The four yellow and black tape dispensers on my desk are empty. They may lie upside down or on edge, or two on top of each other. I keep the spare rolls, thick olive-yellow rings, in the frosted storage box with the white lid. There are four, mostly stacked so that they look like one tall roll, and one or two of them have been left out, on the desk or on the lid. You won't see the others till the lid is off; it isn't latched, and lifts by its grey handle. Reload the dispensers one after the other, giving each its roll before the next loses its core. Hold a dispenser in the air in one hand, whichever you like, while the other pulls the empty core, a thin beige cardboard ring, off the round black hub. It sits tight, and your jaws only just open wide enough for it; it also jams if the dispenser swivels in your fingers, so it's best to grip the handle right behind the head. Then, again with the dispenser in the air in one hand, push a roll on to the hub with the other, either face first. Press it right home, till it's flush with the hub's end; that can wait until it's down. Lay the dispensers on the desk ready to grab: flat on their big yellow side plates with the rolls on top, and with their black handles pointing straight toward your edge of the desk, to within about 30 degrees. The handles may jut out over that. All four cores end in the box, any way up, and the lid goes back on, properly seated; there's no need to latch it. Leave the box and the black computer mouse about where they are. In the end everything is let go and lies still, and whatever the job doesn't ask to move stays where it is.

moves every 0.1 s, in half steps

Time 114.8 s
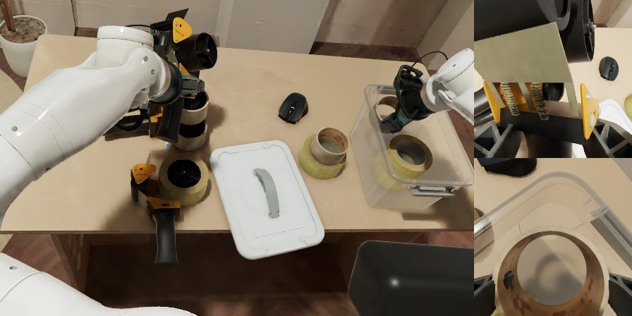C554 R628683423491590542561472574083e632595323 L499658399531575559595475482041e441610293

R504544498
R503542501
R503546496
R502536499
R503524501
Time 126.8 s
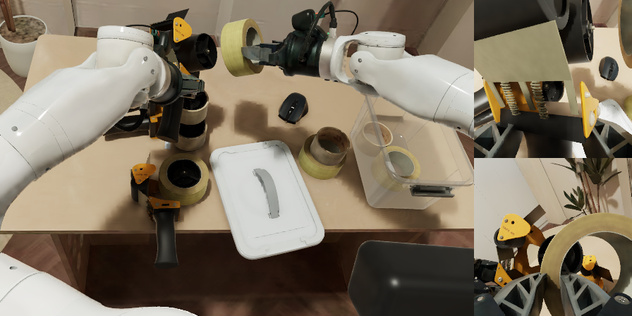C554 R525637412414535537550543575017e624591326 L499658399531575559595475482041e441610293

R478498498501500506490
R481498499502500504490
R482496500502500504490
R485498501501502506490
R485498501
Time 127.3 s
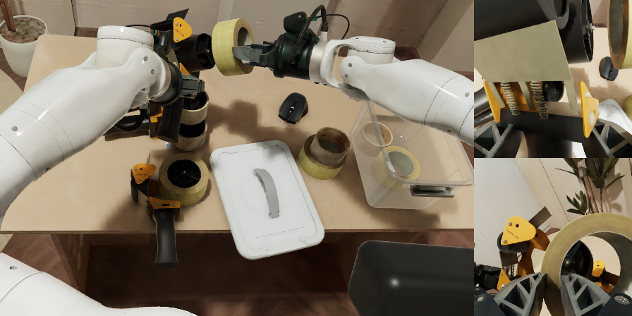C554 R521637412413532538549544575017e622593327 L499658399531575559595475482041e441610293

R486498499
R490496498
R496496502
R498496501
R498496501
R499496503
R499496503
hold
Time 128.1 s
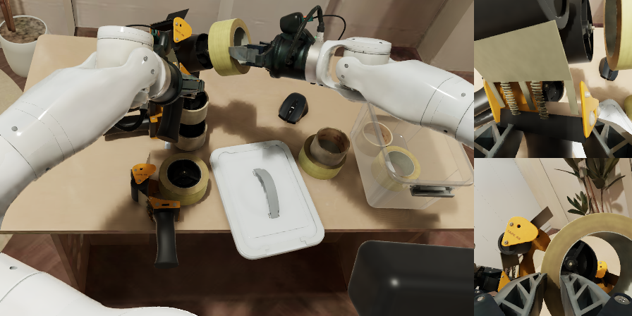C554 R520637412413532538549545575017e621594327 L499658399531575559595475482041e441610293

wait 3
R487500498497498499490
R477500494495496496490
R470500491493494495490
R472496494493494495490
R475494495
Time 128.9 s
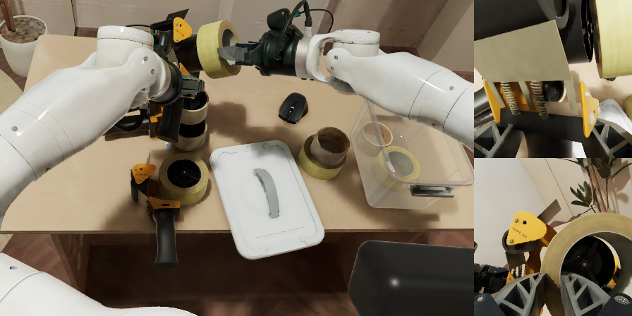C554 R514637410413536533547547575017e616593328 L499658399531575559595475482041e441610293

R477496494
R480506501
R480512504
R479514502502506492490
R479512500506512486490
